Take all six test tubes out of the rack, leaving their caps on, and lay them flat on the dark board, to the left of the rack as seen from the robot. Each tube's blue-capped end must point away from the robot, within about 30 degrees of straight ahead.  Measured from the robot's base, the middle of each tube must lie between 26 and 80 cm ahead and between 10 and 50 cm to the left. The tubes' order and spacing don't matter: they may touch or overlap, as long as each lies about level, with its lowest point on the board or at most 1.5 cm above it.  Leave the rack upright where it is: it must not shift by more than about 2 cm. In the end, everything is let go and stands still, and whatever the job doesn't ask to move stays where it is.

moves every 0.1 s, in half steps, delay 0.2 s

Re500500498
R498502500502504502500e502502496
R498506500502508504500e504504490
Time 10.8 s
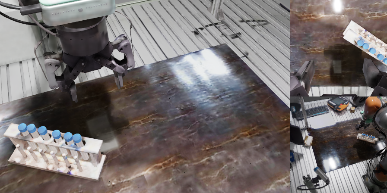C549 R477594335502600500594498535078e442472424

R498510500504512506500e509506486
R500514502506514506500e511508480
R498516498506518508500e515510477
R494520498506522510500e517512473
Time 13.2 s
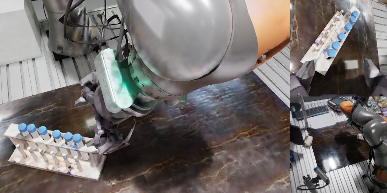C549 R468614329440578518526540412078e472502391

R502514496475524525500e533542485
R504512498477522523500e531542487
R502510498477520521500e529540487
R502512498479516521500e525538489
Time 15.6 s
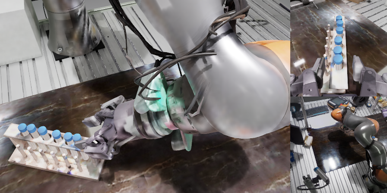C549 R465621328420558516480500402043e485520385

R478520501e506500504
R482510499
R490508498
R496506498
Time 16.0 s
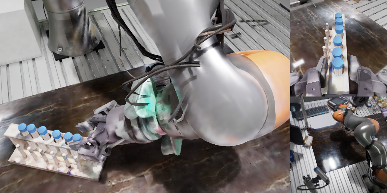C549 R461625329420557517480500402038e485520385

R496502498
R496500498500502500462
R498500498498502500462
R498498498498502500464
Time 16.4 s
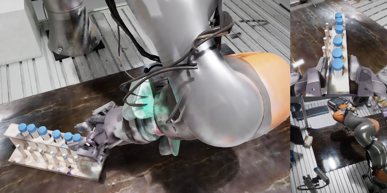C549 R461626329420557517480500402037e485520385

R498496498500500498479
R500484498500500498482
R500472498500500500482e507486514
R500468498500500500482e507486516
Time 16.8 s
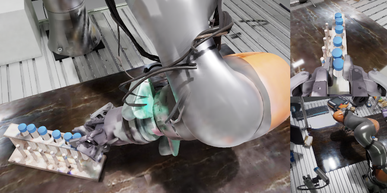C549 R461625329420558517480500402018e485520385

R500464496
R502466498
R500466500
R500472500
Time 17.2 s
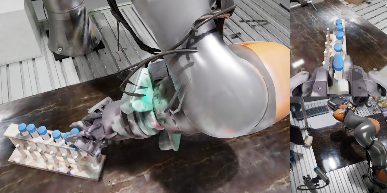C549 R461620329420558517480501402018e485517387

R500472498
R500470498
R502466498e507486516
R502464498e509486518
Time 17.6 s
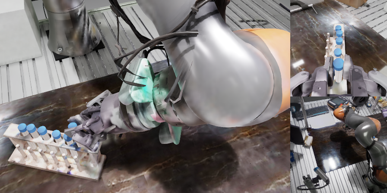C549 R461614329420558517480501402018e485514389

R502464498
R502466498
R502472498
R502474500502494494490
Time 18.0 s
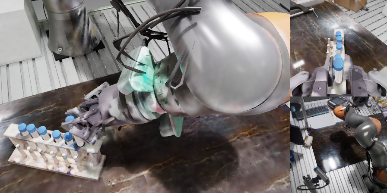C549 R461608329420558517480501402018e485511391

R502474502508488490490
R506470508515480485490
R505472512519476481490e472440537
R504480508509486486490e483460527
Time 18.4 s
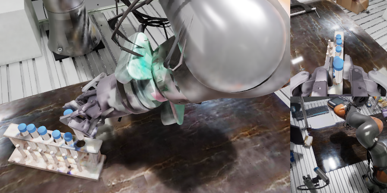C549 R461604330422560515486507401018e483507393

R500486502
hold
hold
hold
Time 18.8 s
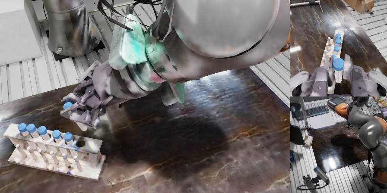C549 R461601331425565512495514401018e480500398

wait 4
R514508503504496498490e504504500
R553526512513486489490e514506505
R607550531525474477490e527510513
R658568553536460468490e539514522
R693580575540450462490e549516528
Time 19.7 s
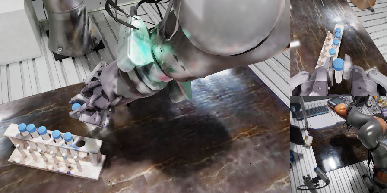C549 R468604333428569512503520402018e482501399

R718584602544442456490e554518535
R728578629546438454490e556520539
R725566647546436456490e556522541
R713556658544438458490e554524543
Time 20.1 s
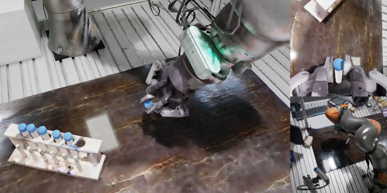C549 R508620350447584512546540421018e490503405

R689544659538444460490e548522542
R652532643532454467490e538516538
R611518615523464475490e529514529
R567512573515478485490e519510519
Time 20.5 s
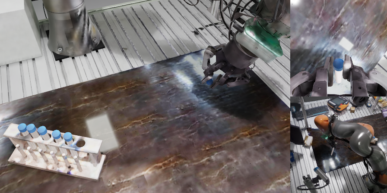C549 R548630381468592521584538461018e500507412

R525504531506492494490e508504506
R506502506
hold
hold
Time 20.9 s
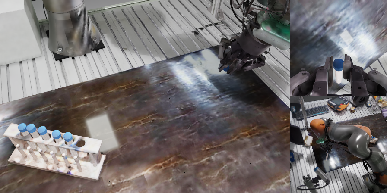C549 R560631393474593526591533476018e503508416

hold
R504512504508488492490
R508522506517476485490
R506528506521476481490
R506528506523476481490
R504526506523476481490
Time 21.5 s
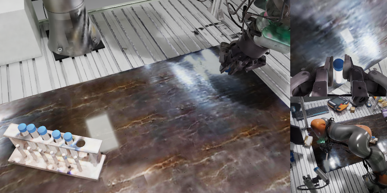C549 R562635394479593531597525492018e501510412

R506528506521476481490
R504526504521476481490
R502526504523474481490
R502528502519480485490
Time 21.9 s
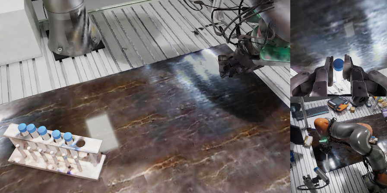C549 R563639395484590540599512511018e499513405

R500530504515486489490
R500528504508492494490
R500526502
R500518500
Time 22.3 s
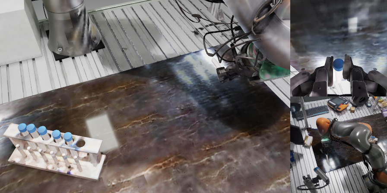C549 R564644396487587548597500526018e498518398

R500512500
R500506500
R500504500
R500502500500500500520
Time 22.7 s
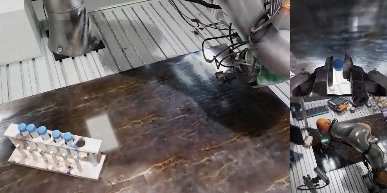C549 R564647396487586549597500526018e499521397

R500500500500500500520
R500488500500500500520
R500476500500500500511
R500470500
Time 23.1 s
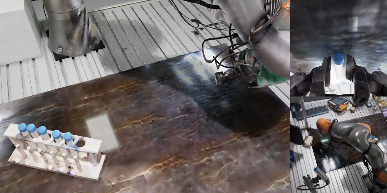C549 R564647396487587549597500526032e499520397

R498470500496506506500
R498470500492512510500
R496470498483518515500
R494472496479524519500
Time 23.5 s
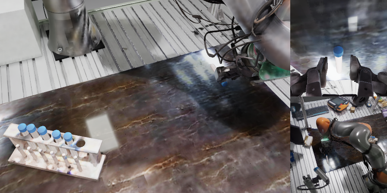C549 R564642396487587547598503522038e498518399

R494472496479524519500
R492472494477524519500
R490472494477524519500
R490470496479524519500
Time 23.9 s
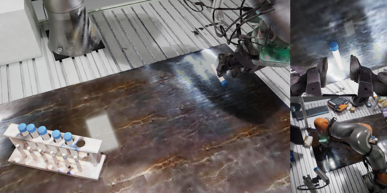C549 R563637395482591536598520500038e500512407

R488470493479524521500
R488472491479524519500
R494482496487512511500
R496492498
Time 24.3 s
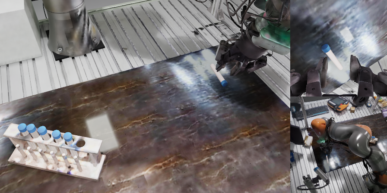C549 R561632394475593528593531480038e502509414

hold
hold
R492500492498504502500e498498498
R475502475494510508500e496500492
